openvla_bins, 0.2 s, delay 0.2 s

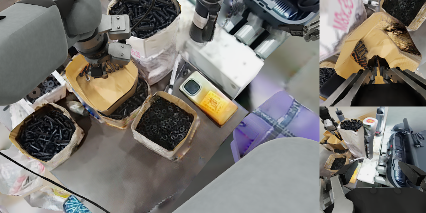R 280 -210 784, -69 -22 69, 53 -80 28, 100. L -138 -79 904, 0 30 95, 3 95 -30, 5. Camera 964, 0 -30 -95

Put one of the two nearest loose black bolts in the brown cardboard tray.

128 128 128 128 128 128 255 128 129 133 127 128 129 46
